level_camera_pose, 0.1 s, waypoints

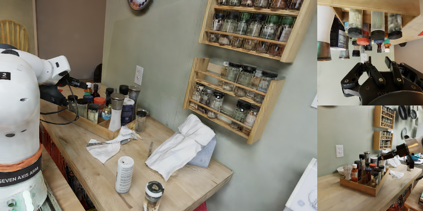R -306 323 890, 36 42 83, -92 0 40, 49. Camera 520, 7 37 92, 98 -18 0
R423581473536542583408500540049

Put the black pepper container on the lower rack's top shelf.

R423590470534544583407500538059
